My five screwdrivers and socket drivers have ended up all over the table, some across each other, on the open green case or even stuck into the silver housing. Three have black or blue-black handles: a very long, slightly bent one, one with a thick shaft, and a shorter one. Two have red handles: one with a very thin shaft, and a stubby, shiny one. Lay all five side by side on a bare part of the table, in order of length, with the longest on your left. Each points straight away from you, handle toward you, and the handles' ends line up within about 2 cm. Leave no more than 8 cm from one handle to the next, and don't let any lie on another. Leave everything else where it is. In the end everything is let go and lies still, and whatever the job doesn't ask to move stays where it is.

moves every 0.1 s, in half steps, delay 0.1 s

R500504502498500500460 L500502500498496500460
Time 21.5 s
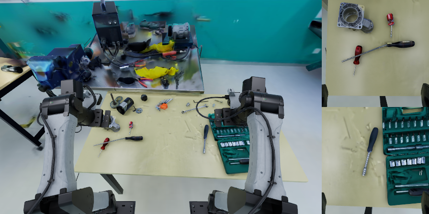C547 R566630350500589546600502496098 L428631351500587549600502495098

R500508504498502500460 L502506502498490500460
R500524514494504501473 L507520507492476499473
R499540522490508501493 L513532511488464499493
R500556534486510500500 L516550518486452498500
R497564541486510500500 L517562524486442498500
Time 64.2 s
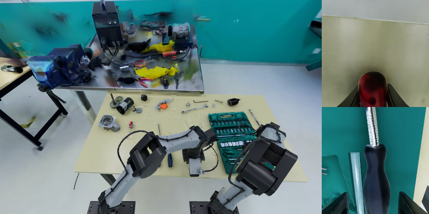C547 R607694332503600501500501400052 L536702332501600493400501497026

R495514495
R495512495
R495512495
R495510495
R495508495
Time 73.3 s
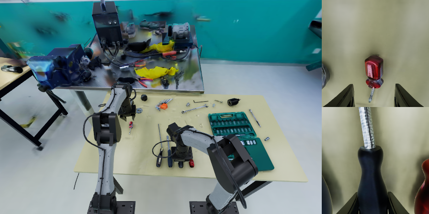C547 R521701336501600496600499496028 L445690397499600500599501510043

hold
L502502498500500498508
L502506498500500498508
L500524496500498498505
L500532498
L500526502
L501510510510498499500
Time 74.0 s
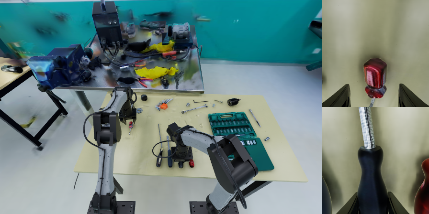C547 R521701336501600496600499496028 L445697394498600495599502510051

L500500518514498498500
L500498514512498499500
L500490516512500499500
L500484516512500499500
L502488514510500499500
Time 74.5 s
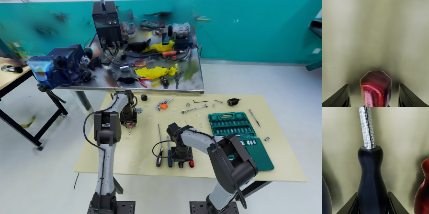C547 R521701336501600496600499496028 L445703394498600495599502510051

L501494512510500499500
L499500512510500499500
L500500514508500499500
L500500514508500499500
L499500512506500499500
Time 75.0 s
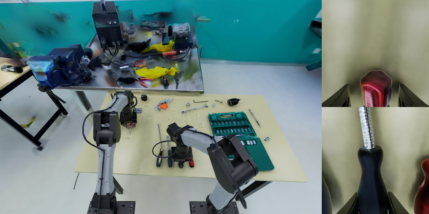C547 R521701336501600496600499496028 L445703394498600497599502510051

L499500512506500499500
L499500512506500499500
L499500512506500499500
L501500512506500499500
L501500512506500499500
L499500512506500499500
R500500502500500502517 L499500512506500499460
R500500502500500502517 L501500512506500499460
R500500502500502502515 L499500508504500500467
L498500504502500500475
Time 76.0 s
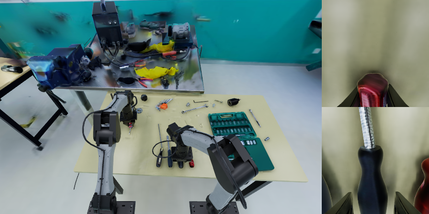C547 R521701336501600496600499496043 L445703395499600499599501511025

L498500504502500500475
L498500504502500500475
R498492502
R498482502 L498500504
R497466506 L498490504
R495448511 L498482504
R493442513 L498464504502502500490
R497444506 L500446502502506500490
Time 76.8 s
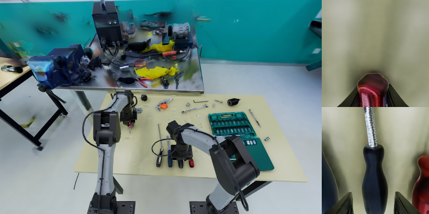C547 R520697337500600498600500496043 L445703395499600499599501511025

R512454499 L504434500502522500490
R526460495 L509430491498536500490
R550466496 L519434476496550500490
R564468497 L530438466494556501490
R574474497500496498500 L543446457494560501490
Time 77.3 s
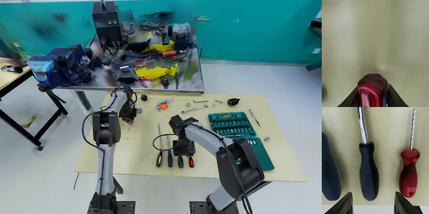C547 R524689339500600498600500494043 L445697397499600502600501497025

R578482493500492496500 L559442451496564500490
R581490487498492496500 L570444445498566500490
R583494484494490497500 L572450443500564500490
R583494486496490496500 L572460445500564500490
R583494486496490496500 L571466449502562500490
